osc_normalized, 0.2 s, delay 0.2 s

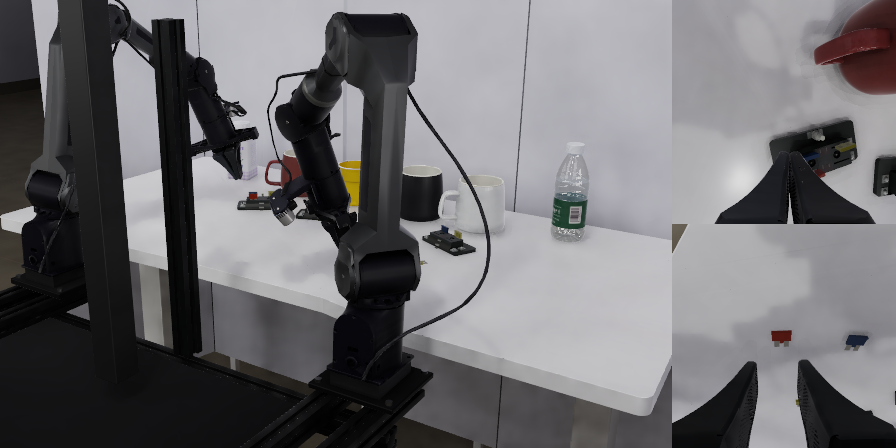R 198 -129 55, 24 -21 -95, 71 71 3, 27. L 407 270 67, 33 -17 -93, 39 -87 30, 0. Camera -826 -796 500, 79 53 -32, 56 -83 0

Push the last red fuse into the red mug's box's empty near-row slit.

[0.020, -0.002, -0.041, 0.005, 0.000, -0.001, 0.44, 0.001, -0.006, -0.019, -0.008, 0.001, 0.000, 1.00]
